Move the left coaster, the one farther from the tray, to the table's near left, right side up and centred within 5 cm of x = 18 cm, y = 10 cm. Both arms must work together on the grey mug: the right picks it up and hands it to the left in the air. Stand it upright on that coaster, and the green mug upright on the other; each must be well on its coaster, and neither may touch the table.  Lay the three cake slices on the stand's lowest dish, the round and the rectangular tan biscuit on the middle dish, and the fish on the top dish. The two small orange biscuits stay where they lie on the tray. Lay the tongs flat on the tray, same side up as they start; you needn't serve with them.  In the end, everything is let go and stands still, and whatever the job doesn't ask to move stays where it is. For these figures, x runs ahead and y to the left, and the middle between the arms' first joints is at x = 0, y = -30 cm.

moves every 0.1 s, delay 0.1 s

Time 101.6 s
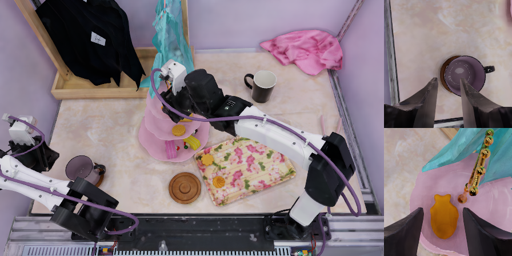C560 R478677375429542556562502578053 L391689342514560579599492488030

R500505500
hold
hold
R508495494499500499500
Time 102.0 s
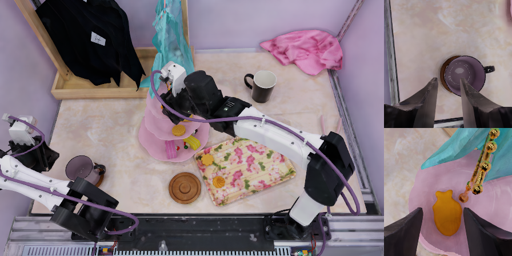C560 R478678375429543555562502578054 L391689342514560579599492488030

R516490488497500497500
R532486481496501495500
R548481476495501494500
R567481491489504489500
R580489508482506483500
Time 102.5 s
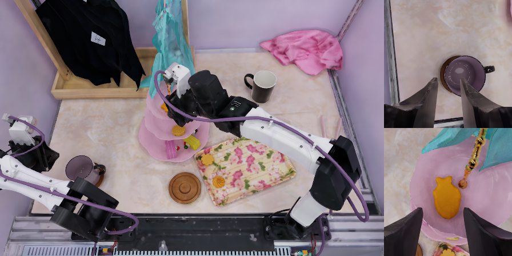C560 R484676371430548554562503578054 L391689342514560579599492488030

R578501534483508482500
R570509546486507485500
R563526545489504487500
R559534544491503489500
